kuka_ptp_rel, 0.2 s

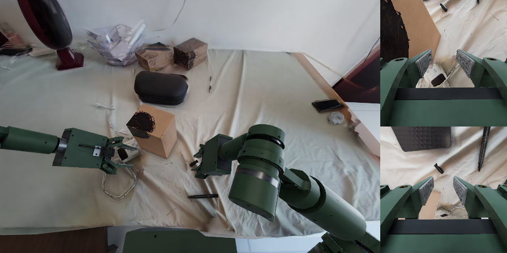R joints 145 -103 36 77 37 -99 -16, 460 -57 114, 19 24 -95, -97 18 -15, 42. L joints -116 -80 128 -110 -37 95 45, 479 184 125, 19 -46 -87, -97 6 -24, 53. Camera 291 -10 639, 53 -4 -84, -2 -100 4

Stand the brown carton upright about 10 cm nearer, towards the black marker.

R: PTP_REL {A1 0.74, A2 -1.11, A3 -0.01, A4 -2.71, A5 -2.40, A6 4.61, A7 1.91}
R: GRIP(48.4)
L: PTP_REL {A1 -4.35, A2 4.55, A3 -5.57, A4 7.93, A5 -9.12, A6 -2.39, A7 15.48}
L: GRIP(55.2)
